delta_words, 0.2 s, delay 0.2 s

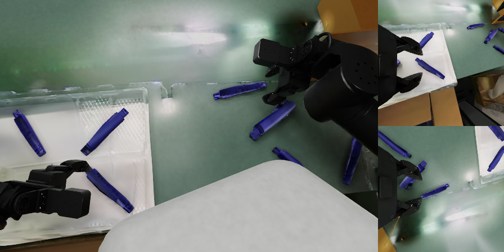R 216 754 352, -23 95 18, 17 -15 98, 59. L -256 747 85, 27 94 21, -11 24 -96, 59. Camera 869, 0 95 30, 100 0 0

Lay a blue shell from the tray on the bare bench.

R left 25 down 20 away 18 tipnear 4 ccw 11 tipright 7 close 1 L right 14 down 23 near 3 tipnear 4 cw 15 tipleft 9 close 1
